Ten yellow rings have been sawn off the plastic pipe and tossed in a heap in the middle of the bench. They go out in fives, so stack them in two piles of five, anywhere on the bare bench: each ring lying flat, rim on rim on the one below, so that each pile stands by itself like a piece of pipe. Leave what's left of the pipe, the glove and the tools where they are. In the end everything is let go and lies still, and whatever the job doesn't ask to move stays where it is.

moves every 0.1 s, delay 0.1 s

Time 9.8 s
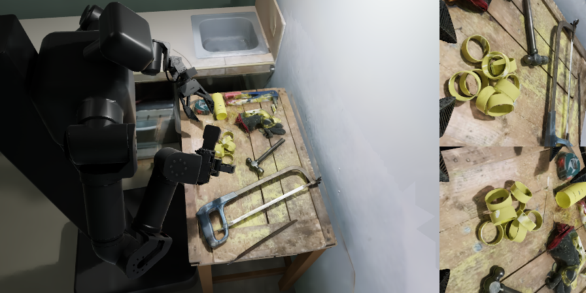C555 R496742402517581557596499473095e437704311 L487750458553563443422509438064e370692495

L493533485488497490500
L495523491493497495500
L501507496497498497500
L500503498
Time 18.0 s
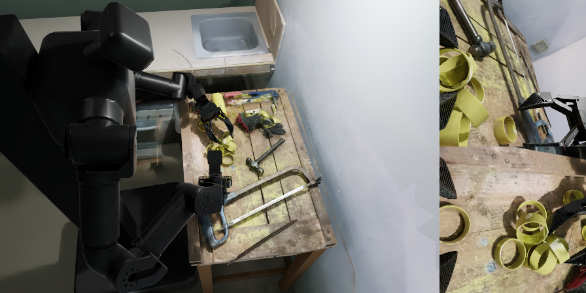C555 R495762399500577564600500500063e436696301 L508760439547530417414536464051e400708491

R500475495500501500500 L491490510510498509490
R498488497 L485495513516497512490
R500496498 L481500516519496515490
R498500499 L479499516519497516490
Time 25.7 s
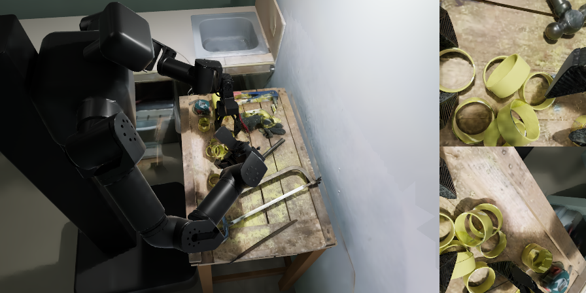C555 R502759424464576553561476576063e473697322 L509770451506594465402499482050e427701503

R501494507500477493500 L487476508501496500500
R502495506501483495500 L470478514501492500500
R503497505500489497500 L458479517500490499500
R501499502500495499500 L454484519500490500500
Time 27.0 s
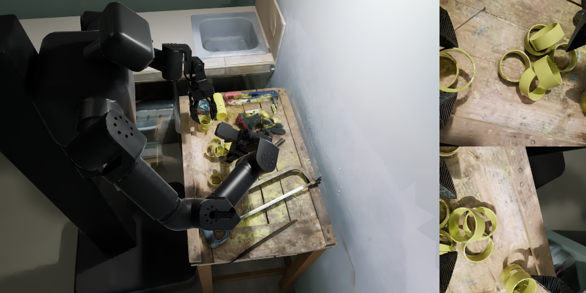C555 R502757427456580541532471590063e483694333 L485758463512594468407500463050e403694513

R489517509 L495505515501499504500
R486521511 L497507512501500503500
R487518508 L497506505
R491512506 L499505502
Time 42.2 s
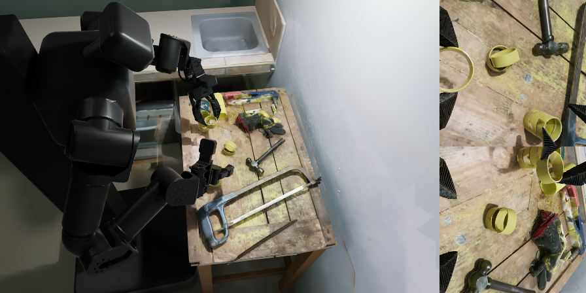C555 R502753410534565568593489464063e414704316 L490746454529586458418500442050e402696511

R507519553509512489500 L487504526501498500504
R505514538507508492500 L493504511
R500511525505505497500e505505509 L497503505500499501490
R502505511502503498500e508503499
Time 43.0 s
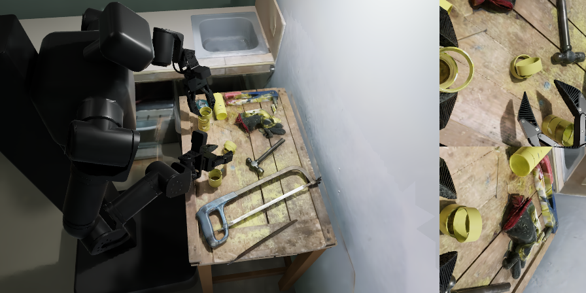C555 R506759430555549568583481447063e409708329 L486746463530586460420500440050e393691513

R503502504 L496502504502500503504
R506505509 L493504508504500505500
R511509516 L496504507504500503500
R515511520e528510508 L498505504502500502490
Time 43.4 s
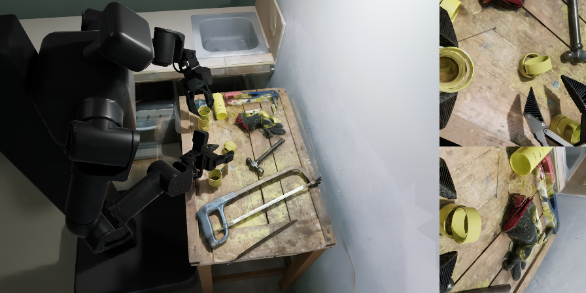C555 R507761432555550568583481447063e411709331 L484748465526589463420499440050e395690514

R513508516e529508502 L499505502
R511505510 L500505502501500501504
R505503505499499500480 L500503500
R502501503500500500480 L501500501500500499490
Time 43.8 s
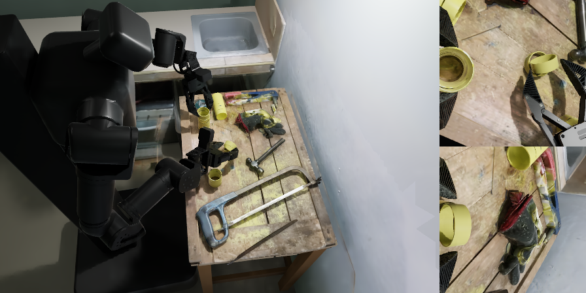C555 R512765437555549568583481447061e419711333 L483749466524590464420498440050e395690515

R500499502500500500485e508500494 L502499501500500499514
R499500501500500500493e508500494 L501500501500500500514
R500499500500499500493 L501500501500500500511
R500499500500500500492
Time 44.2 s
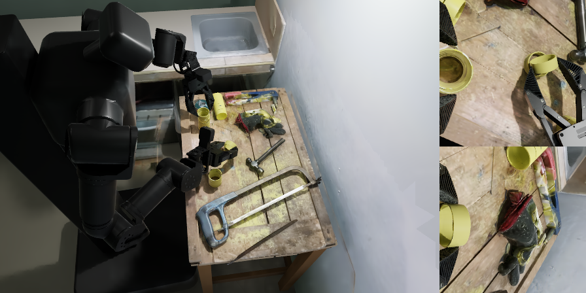C555 R512765438555550568583481447052e421711332 L484749466525590464420498440061e395690515

hold
hold
hold
R500492500
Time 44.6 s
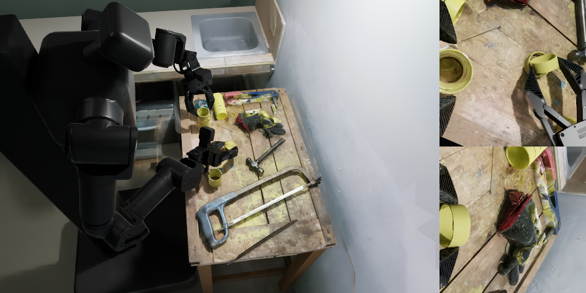C555 R512765438555549567583481447052e422711332 L484749466525590464420498440063e395690515

R500484500
R497484496495494503490 L500493500
R493491491489489506490e530499485 L500487500
R497492485485485505490e546498483 L502481501497503496500
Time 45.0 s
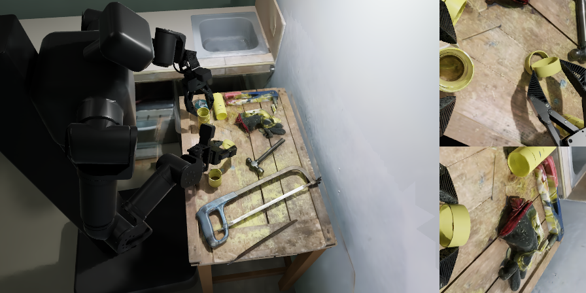C555 R510762436548557567586482453052e425711330 L483748466524590464420497440063e394690515

R495496483483482506490 L501479503493506493500
R498497481482482506490 L496485507490507492500
R498498481481482506490 L495490509488507492500
R500499480481482506490 L495496510491505495500
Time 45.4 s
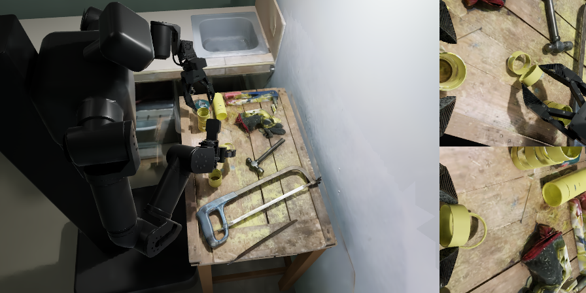C555 R504763429522578559597487481052e446708325 L484740466528582450413500450063e386688513

R500498482481482506490 L497499509495502496500
R501502479482483505490 L499499504498501498500
R500504479484484505490
R503511484490492502490
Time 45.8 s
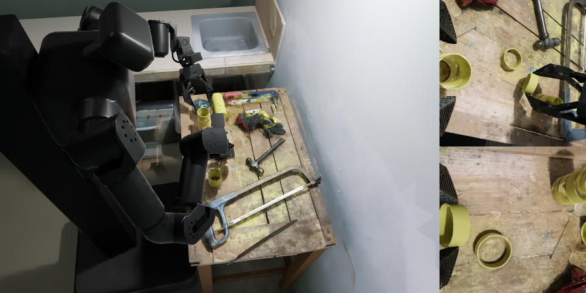C555 R499764420498592540600498509052e469701326 L482739468530577443411500454063e379688509

R506514493497498499490
R500512500499500500507
R498508504
R498507508
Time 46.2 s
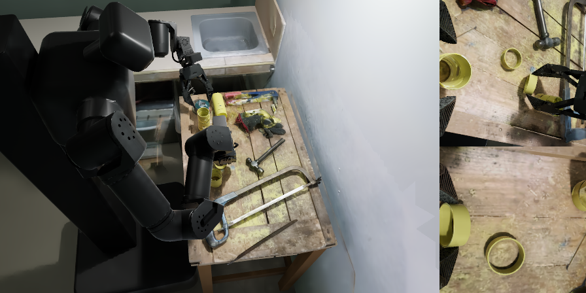C555 R500768419496594535599499514052e474698327 L482739468530577443411500454063e379688509

R498509508
R498512506
R499513505
R499509502
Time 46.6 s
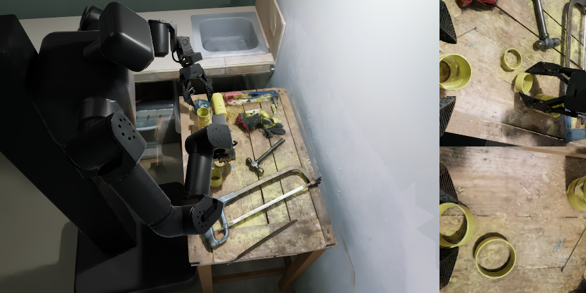C555 R500771422496594535599499514052e474699330 L483739468530577443411500454063e379688509

R499505500e494504502
R499503499500500500490e495504500
R498503499
R499502498
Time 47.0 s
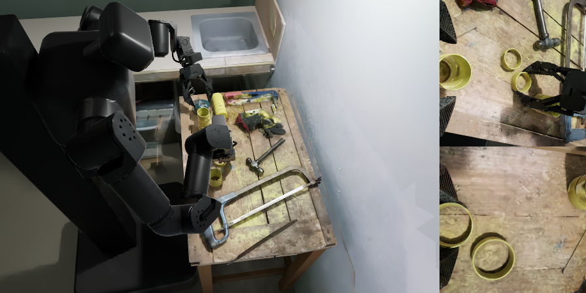C555 R500772423496594534599499514052e472701331 L483739468530577443411500454063e379688509

R499502498
R499502498
R499494498
R499487498
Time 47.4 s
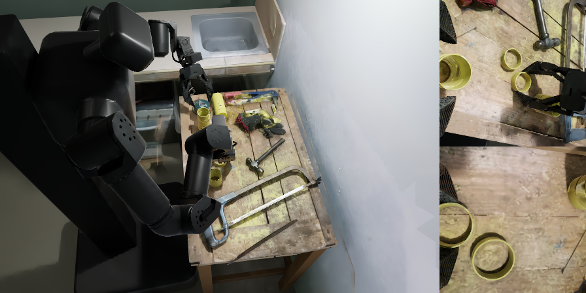C555 R500772423496594534599500514052e473700331 L483739468530577443411500454063e379688509

R501471501
R503458503
R503452494
R501451484
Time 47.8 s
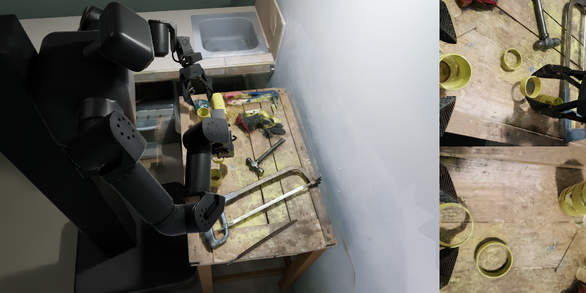C555 R498761421494594533599502513052e476697329 L483739468530577443411500454063e379688509

R496468468
R493485457
R492500463
R494505477e480502479
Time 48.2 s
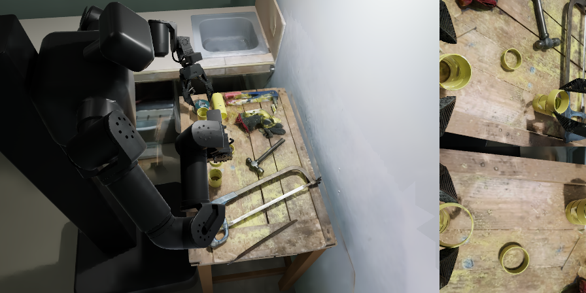C555 R496751408496594534599500514052e476692318 L483739468530577443411500454063e379688509

R497503491e488504492
R497501498
R501498502
R503497502
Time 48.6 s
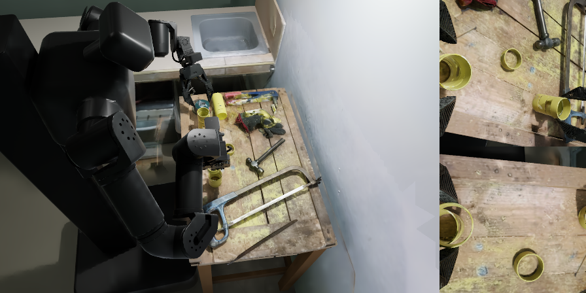C555 R494752403495594534599501514052e472692313 L483739468530577443411500454063e379688509

R502497502
R502497502
R502498502
R502499501
R502499501
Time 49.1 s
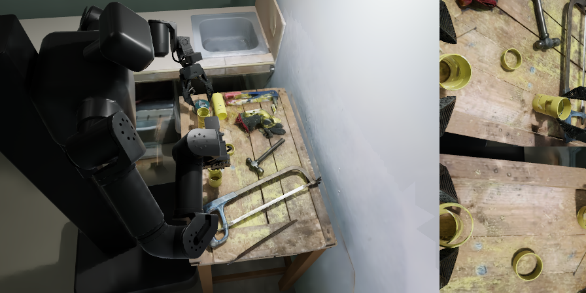C555 R494752404495594534599500514052e471692313 L483739468530577443411500454063e379688509

hold
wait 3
R501502493501500499490
R502504485503500498490
R499508483503500500490
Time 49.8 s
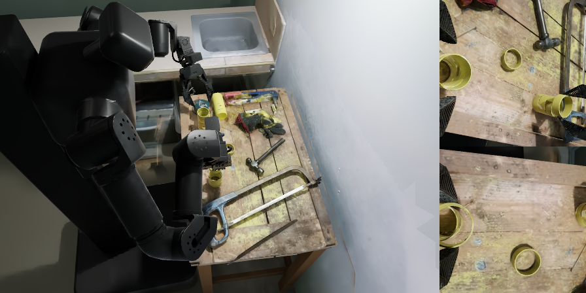C555 R496752403497593536599497514052e470692311 L483739468530577443411500454063e379688509

R497511486
R498511492
R498509496
R498505498
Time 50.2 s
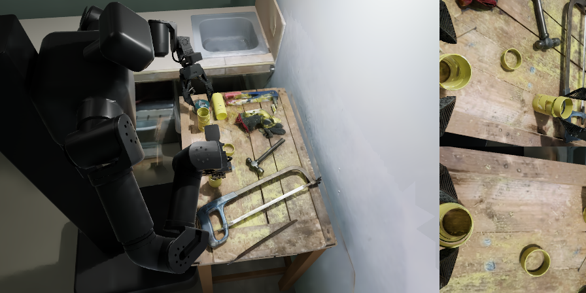C555 R496755399497592538599497514052e464692306 L483739468530577443411500454063e379688509

R498502499e494503499
R498501499500501500514e494503500
R497502500500501500513
R498501499500500500510
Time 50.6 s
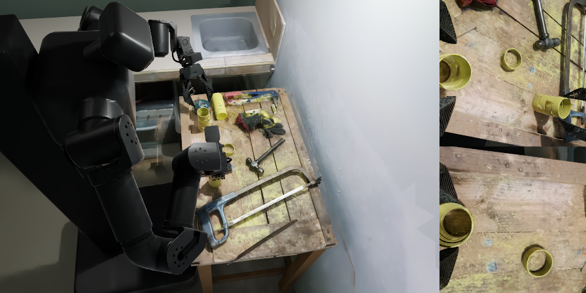C555 R496755399498592538599497513056e463693306 L483739468530577443411500454063e379688509

R499500499
R500493499
R501485500
R503470503
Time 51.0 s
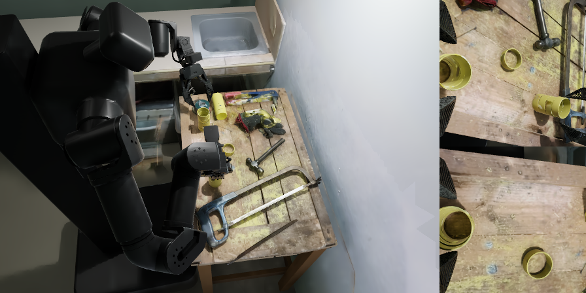C555 R495754398497593538599498513063e463693306 L483739468530577443411500454063e379688509

R503458504501500500500
R514482525507504500500
R522512542511508501500
R516531546511510505500
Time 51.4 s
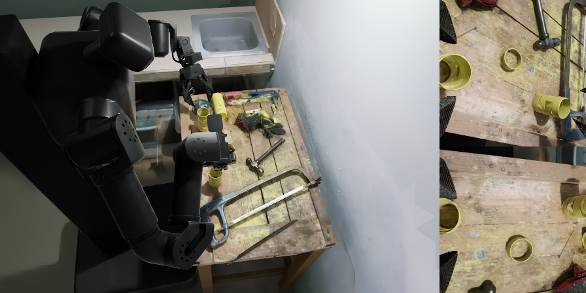C555 R499745405499590543599497510063e467693310 L483739468530577443411500454063e379688509

R515533546511510506500
R513532544511509506500e472530538
R514531541510509505500e474524537
R508524529507507504500
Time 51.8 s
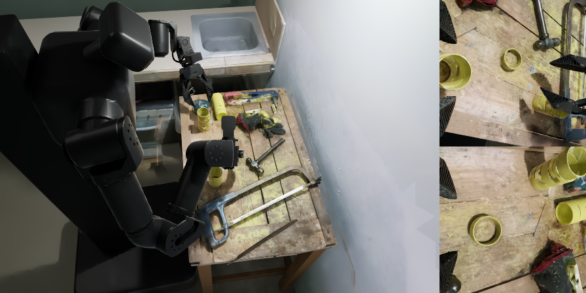C555 R507757423500582557600502497063e458705324 L483739468530577443411500454063e379688509

R504515518505504503500
R503507508502502501500
R501503502
hold
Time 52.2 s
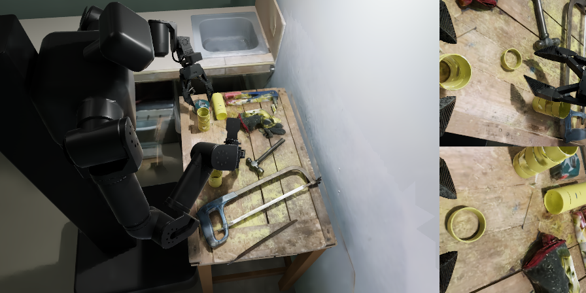C555 R509762430501579562600505492063e454709331 L483739468530577443411500454063e379688509

hold
hold
hold
hold
hold
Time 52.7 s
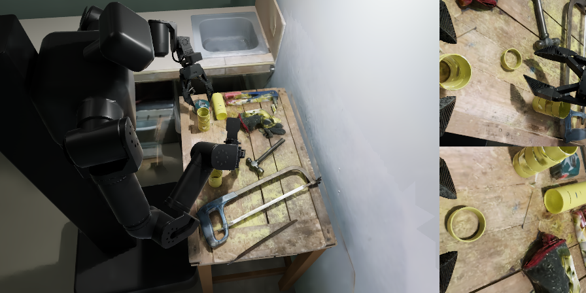C555 R509763430501579562600505492063e454709331 L483739468530577443411500454063e379688509

R500505504
R500510508
R499516513
R499520517
R499517514
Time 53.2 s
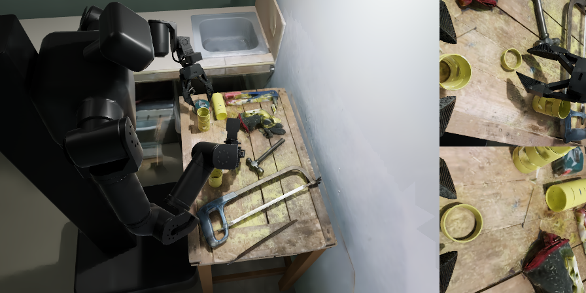C555 R509768434501579562600505491063e454710334 L483739468530577443411500454063e379688509

R499511510
R500504505501500500481
R499501502501500500481e503499497
R500500500500500500485e503498496
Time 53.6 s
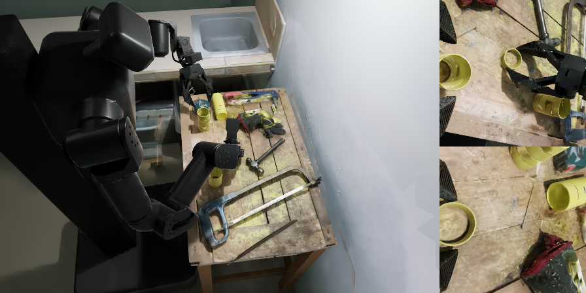C555 R509772437501578562599505491055e454710337 L483739468530577443411500454063e379688509

R501500499500499499494
R500500499500500500494
R499500499500500500494
R500500500500500500504
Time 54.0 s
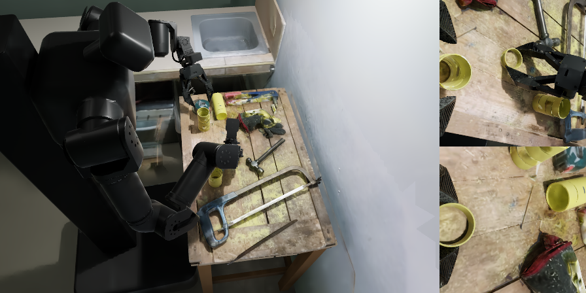C555 R509772437501578562600505492050e455710337 L483739468530577443411500454063e379688509

hold
R500492500
R500485500
R498474490501501499500
R494468480501502498500
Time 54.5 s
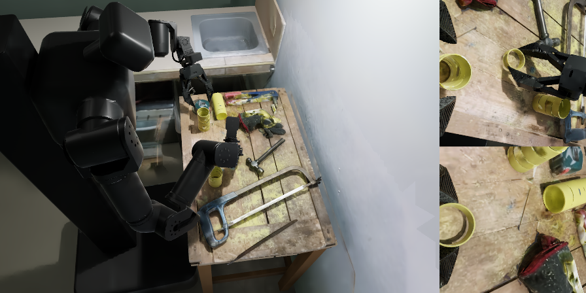C555 R509768436501578562599505491050e455710335 L483739468530577443411500454063e379688509

R489466465501503498500e489494464
R484465457501503498500e483491458
R485465451500504497500
R482465452500504497500
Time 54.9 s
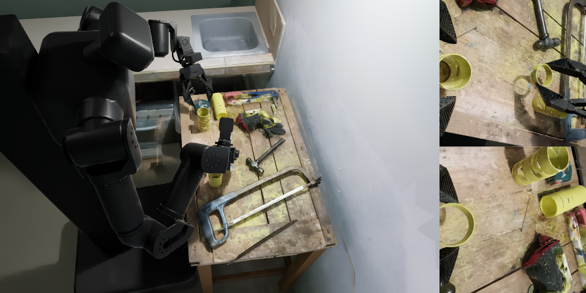C555 R504753422507577563599502487050e449707322 L483739468530577443411500454063e379688509

R482475453500503498500
R482486454501503499500
R486502466
R489514479
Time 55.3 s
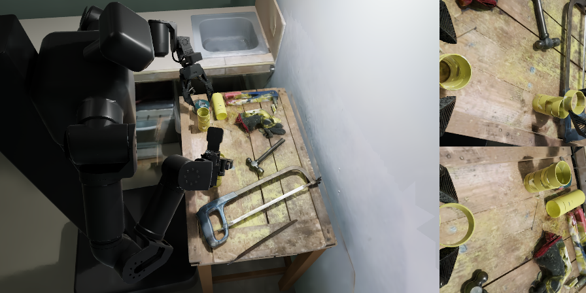C555 R498743405512576564598499483050e437702308 L483739468530577443411500454063e379688509

R494512490
R497506496
hold
hold
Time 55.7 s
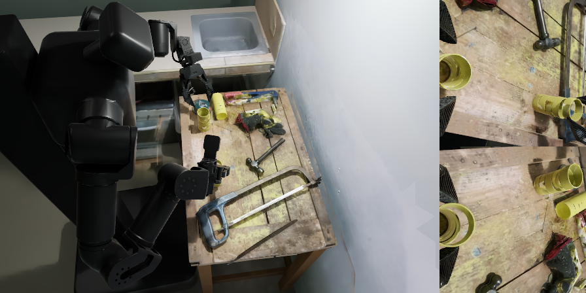C555 R496746401512576563598500482050e431699304 L483739468530577443411500454063e379688509

hold
R500502497503500502500
R500503494507500504500
R501507491506501504500
R500510492503501504500
R499508496
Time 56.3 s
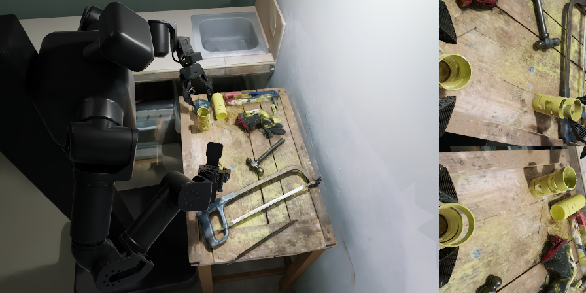C555 R496748399509572569598505483050e427699304 L483739468530577443411500454063e379688509

R500506499
R500503500
R500501500
R500500501501500500514
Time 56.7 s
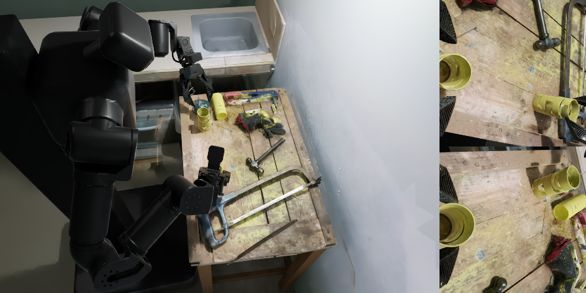C555 R496750399508572569598506482050e426699304 L483739468530577443411500454063e379688509

R500500501501500500514
R500500500500500500511
R500500500500500500505
hold
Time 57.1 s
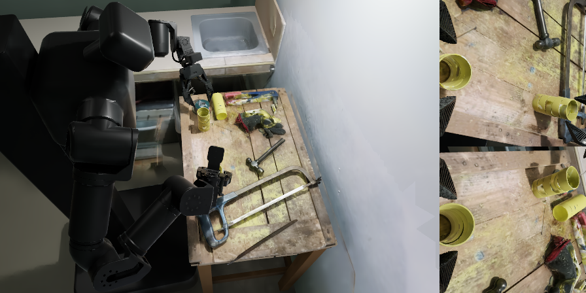C555 R496750399508571570598507483062e426699304 L483739468530577443411500454063e379688509

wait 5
R500494500
R500489500
R500478497
R500470493
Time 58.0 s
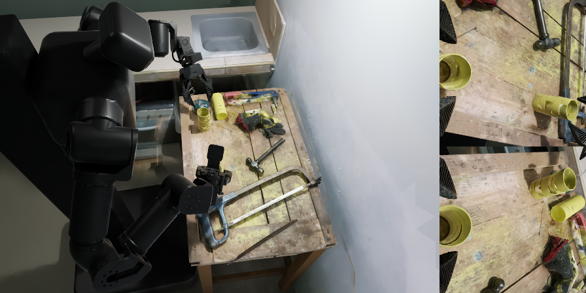C555 R495747399507571570598507482063e426698304 L483739468530577443411500454063e379688509

R501466489500500499532
R501465485500500499532
R501474488500500499524
R500484492499500499510
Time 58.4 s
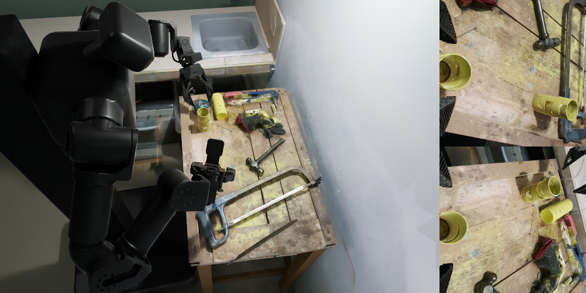C555 R495734394508571570598507483089e427697301 L483739468530577443411500454063e379688509

R498494496
R500498499
hold
hold
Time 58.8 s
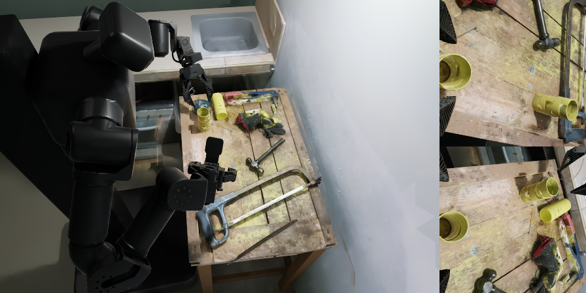C555 R495731393508571570598506482095e428696300 L483739468530577443411500454063e379688509

hold
hold
hold
hold
